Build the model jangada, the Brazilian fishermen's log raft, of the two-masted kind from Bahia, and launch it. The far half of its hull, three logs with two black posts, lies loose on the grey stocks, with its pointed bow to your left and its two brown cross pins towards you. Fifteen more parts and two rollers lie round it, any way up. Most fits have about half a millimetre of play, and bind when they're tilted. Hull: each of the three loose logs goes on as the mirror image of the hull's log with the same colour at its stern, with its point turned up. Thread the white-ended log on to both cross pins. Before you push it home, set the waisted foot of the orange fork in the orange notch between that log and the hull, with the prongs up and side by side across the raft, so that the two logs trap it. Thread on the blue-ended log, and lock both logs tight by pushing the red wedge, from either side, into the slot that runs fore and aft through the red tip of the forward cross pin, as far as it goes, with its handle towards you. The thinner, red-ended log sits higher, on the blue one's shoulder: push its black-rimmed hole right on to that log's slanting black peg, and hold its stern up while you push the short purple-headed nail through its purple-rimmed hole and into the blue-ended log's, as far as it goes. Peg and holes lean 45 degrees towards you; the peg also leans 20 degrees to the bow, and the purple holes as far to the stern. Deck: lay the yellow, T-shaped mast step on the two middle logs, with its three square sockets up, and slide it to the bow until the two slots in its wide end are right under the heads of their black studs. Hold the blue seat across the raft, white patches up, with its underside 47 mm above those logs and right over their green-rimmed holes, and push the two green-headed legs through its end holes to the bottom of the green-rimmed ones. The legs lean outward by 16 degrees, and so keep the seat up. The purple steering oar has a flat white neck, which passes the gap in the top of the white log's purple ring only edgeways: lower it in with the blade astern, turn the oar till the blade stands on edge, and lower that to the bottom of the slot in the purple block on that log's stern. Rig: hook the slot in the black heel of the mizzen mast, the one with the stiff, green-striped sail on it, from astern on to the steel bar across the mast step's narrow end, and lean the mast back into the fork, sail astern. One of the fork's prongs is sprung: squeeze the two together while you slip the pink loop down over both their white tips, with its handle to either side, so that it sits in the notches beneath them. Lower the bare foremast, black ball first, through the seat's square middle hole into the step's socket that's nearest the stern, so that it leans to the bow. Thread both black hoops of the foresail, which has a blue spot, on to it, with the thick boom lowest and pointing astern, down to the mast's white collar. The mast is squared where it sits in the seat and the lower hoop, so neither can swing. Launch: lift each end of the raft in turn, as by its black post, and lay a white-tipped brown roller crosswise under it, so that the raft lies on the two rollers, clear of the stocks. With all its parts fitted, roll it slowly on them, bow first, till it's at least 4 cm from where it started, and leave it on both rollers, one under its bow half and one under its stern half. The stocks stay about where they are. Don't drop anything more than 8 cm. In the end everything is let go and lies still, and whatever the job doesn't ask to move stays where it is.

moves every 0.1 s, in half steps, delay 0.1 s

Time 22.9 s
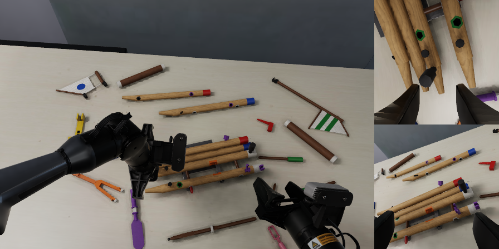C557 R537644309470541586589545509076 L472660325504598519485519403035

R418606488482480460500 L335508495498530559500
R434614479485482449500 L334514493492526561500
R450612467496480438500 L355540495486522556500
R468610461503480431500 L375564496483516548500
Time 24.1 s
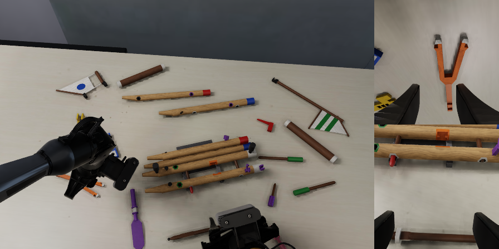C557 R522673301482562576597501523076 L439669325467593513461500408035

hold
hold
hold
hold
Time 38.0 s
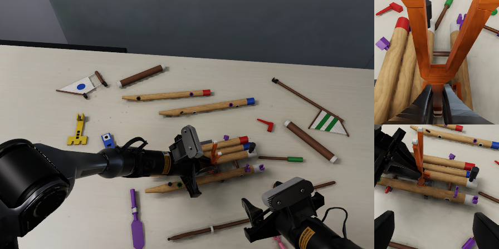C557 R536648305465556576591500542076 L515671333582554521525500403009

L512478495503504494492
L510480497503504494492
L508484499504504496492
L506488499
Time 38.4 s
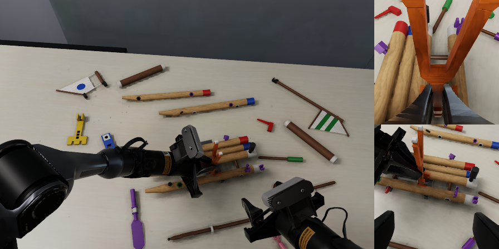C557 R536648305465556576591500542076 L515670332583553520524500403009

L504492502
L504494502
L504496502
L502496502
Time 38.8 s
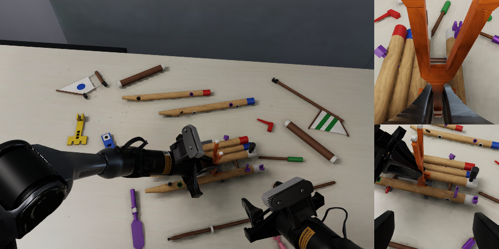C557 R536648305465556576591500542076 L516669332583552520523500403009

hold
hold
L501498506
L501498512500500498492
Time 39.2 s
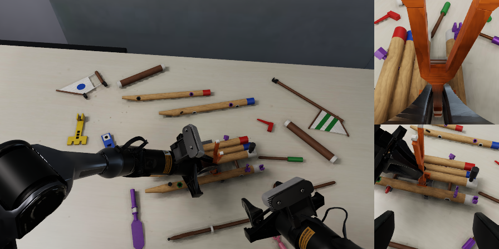C557 R536648305465556576591500542076 L516669332583552520523501403009

L502496516
L499500512
L495508511
L493512507
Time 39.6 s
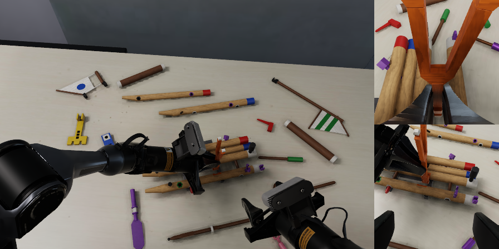C557 R536648305465556576591500542076 L517667333584550520521502402009

L493512507
L493512507
L492512505
L494510505
L496508502
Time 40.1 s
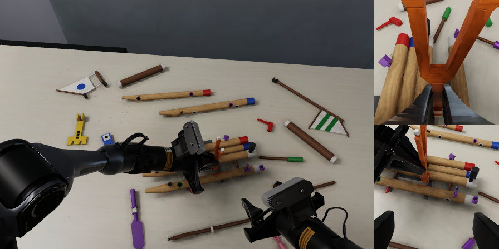C557 R536648305465556576591500542076 L517668334584550520522501403009

L498506500
hold
hold
hold
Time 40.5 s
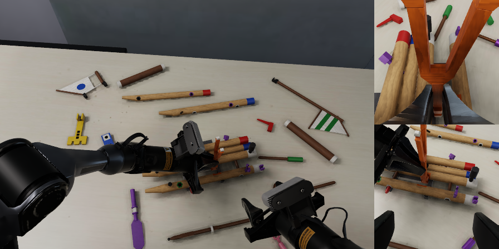C557 R536648305465556576591500542076 L517668334584551520522501403009

L500500502500500498492
L498500504
L499500506
L499498508
L499498508
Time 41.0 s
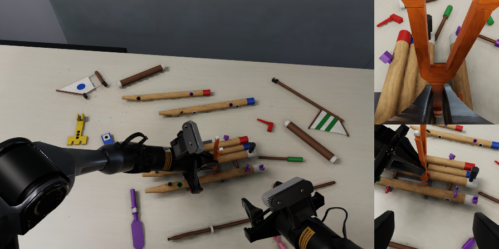C557 R536648305465556576591500542076 L516669335584550519523500403009

L499496510
L501498508
L501498508
L501498506
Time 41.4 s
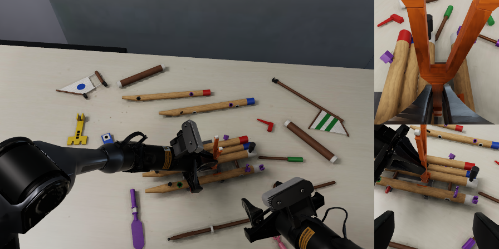C557 R536648305465556576591500542076 L516669335584550519522499403009

L499498506
L499498506
L499498506
L498498504
hold
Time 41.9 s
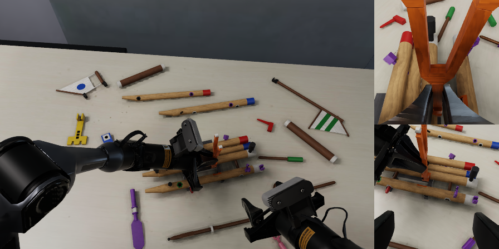C557 R536648305465556576591500542076 L516668336585550520523500403009

hold
hold
L500502500500500500515
L500502500500500500515
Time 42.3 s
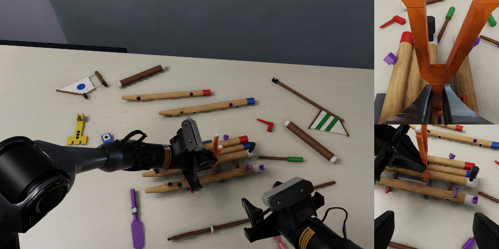C557 R536648305465556576591500542076 L516668336585550520522500403011

L500500500500500500511
hold
hold
hold
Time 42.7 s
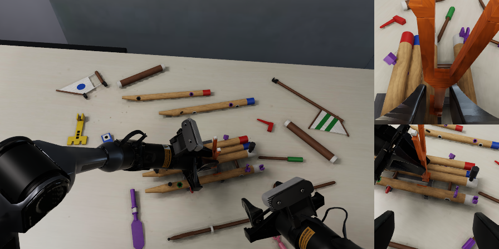C557 R536648305465556576591500542076 L516668336585550520522500403022

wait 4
R483520512484506522500 L496494498502500500500
R464540526466512542500 L489488495504498498500
R456552526465514550500 L469478491510494497500
R460554524470516545500 L450468487516490496500
R466550524485516534500 L436468478520482502500
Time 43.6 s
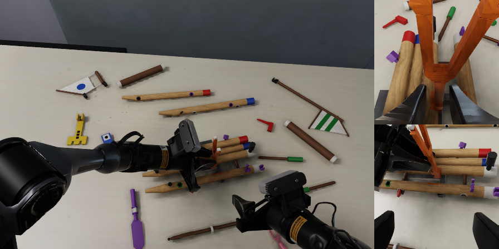C557 R531654308458560569591523535076 L513667335584549522524503403022

R472550525492516523500 L431470471523474508500
R471544529503514510500 L433476469523470514500
R469538535510512503500 L438484468522470518500
R471538535519512490500 L440486468520472520500
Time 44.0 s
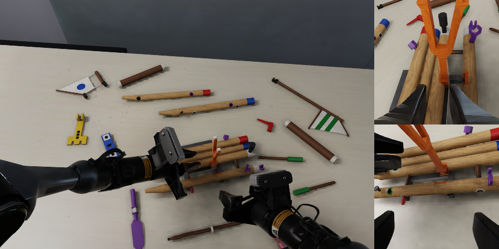C557 R525663312457559568590536526076 L503662332578549539536516408022

R473538533524510479500 L442488468516474520500
R475540533531510467500 L443488470512476521500
R477542532534510458500 L445488469508478519500
R485552534532510459500 L445488471502480516500
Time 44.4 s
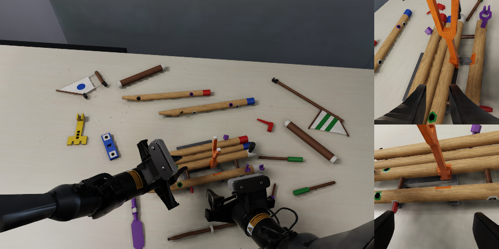C557 R518671317468555577595519526076 L493658327564552556547531417022

R493564535528508463500 L445490469497482514500
R502546524518506476500 L438488464489484509500
R503520512511502487500 L431488457482484506500
R505502506506502495500 L410480441471480491500
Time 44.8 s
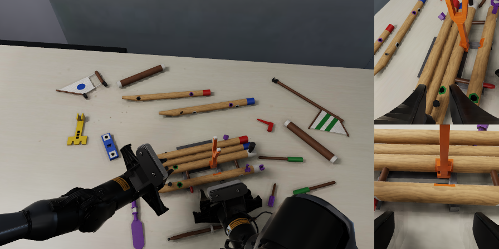C557 R517680321478551583597502525076 L484654323555557561554532422022

R504498504 L392476426464478478500
R504500504 L381472419464474463500
R504500502 L381470419470470459500
L422486444481480472500
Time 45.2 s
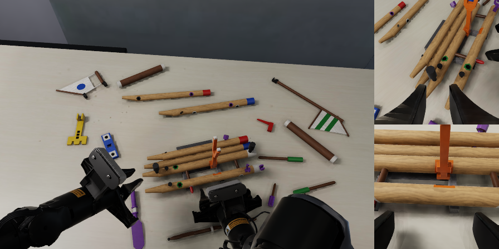C557 R517679321478550584597502524076 L468648313556557560566512426022

L463502468486490485500
L488510485494498499500
L495510490
L497508492
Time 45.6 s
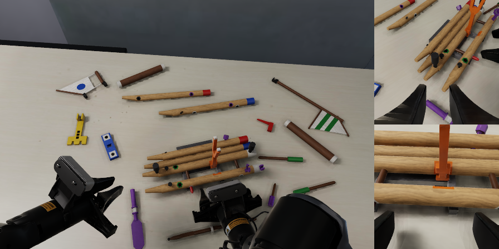C557 R517679321479549584597501524076 L461645309558555561572500431022

L497508492
L497508494
L500506496
L502504496
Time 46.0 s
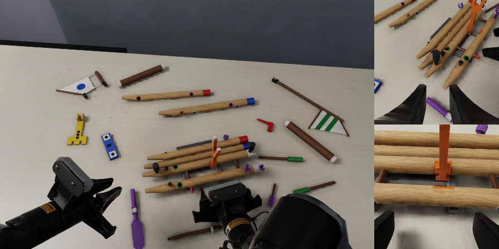C557 R517679321479549584597501524076 L460646308557555561573501431022

hold
hold
hold
hold
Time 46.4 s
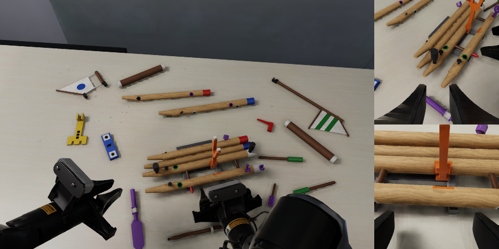C557 R517679321479549584597501524076 L461646308557556560572500431022

hold
R501502506
R499502512
R497502514
R496500517
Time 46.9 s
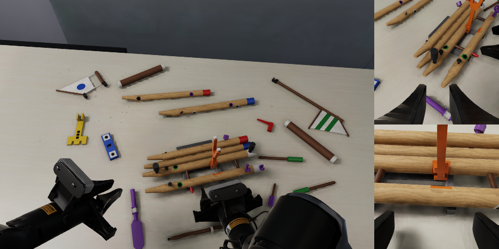C557 R518680322480549584597500523076 L461647308557556560572500431022

R492500519
R492500517
R494502517
R494504517
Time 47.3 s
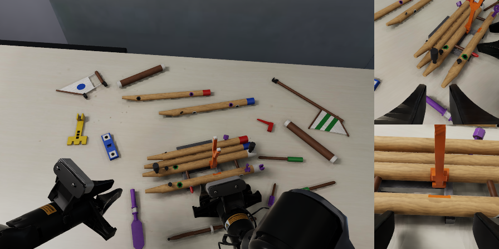C557 R518679324480548585597500523076 L461647308557556560572500431022

R494504517
R494504517
R494506517
R493506515
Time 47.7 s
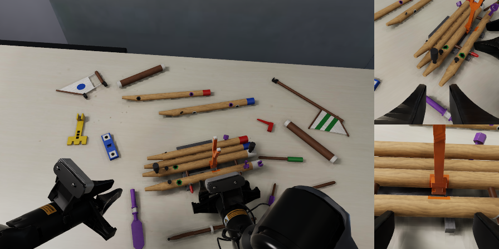C557 R517679327480548585597501523076 L461647308557556560572500431022

R494506517
R494504519
R494504517
R495506511
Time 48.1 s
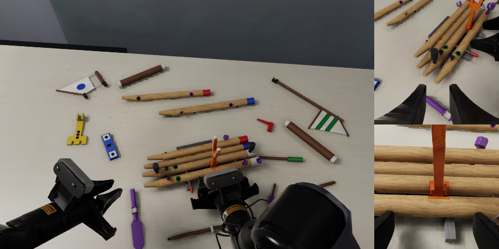C557 R516679329480548585597501523076 L461646308557556560572500431022

R496506504
R496506502
R496506502
R496506502
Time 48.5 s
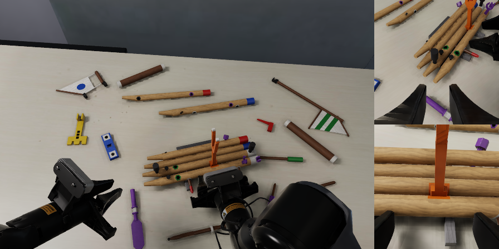C557 R516679330480548585597501523076 L461646308557555560572500431022

R498504502
hold
hold
hold
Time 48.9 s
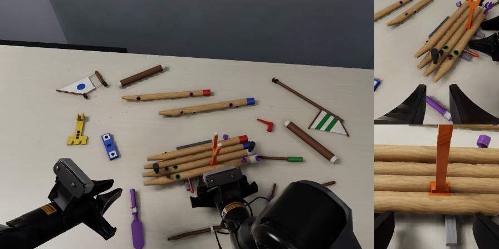C557 R516680330479550584597501524076 L461646308557555560572500431022

hold
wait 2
R502492496 L505498510500502502500
R505486489501502506500 L512498517499502506500
R511478467493502515500 L533508551490506517516
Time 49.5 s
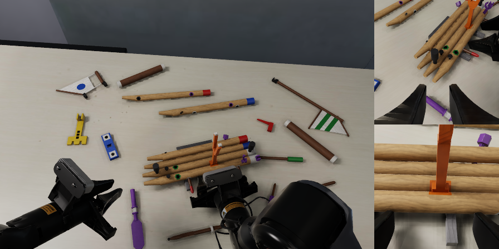C557 R516680330479550584597501524076 L461647308557557559571502430022

R516470444488500525500 L552514581478508524516
R524460435478498536500 L572522611477516528513
R530454437470494543500 L581530625475522527506
R533450446468492541500 L588534632482530520500
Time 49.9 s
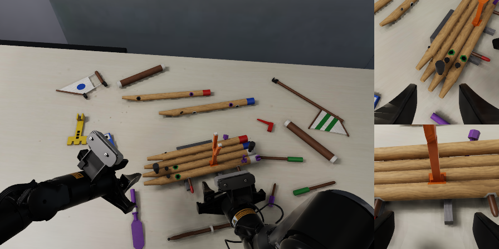C557 R519674323472553580596516523076 L469650322551569551568504427041

R531450451469490535500 L588534634485532514500
R531454453476488523500 L590532634492536505500
R532456455481488512500 L590530632498538500500
R534456456490486497500 L589526630505542493500
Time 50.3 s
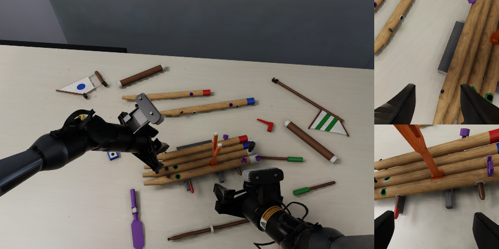C557 R525664316457557570589539523076 L486657348553577535552504414043

R534456458497484486500 L589522630509544489500
R536458460507484473500 L589518630517546486500
R539456464515484464500 L589516630522546484500
R545448463530484455500 L586530614524542483500
